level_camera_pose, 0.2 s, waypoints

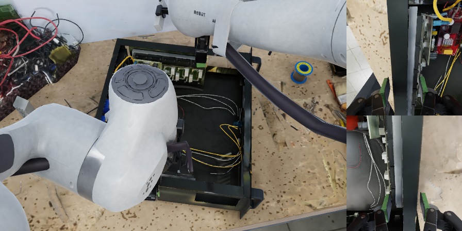R 73 662 554, 2 100 0, 9 0 100, 54. L -40 656 212, -1 100 -3, 8 3 100, 53. Camera 771, 0 87 49, 100 0 0
R518666388502600500509500600054 L490664303499600497508503600053

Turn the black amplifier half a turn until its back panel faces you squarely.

R517666389501600500509500600054 L490663303499600498508502600054
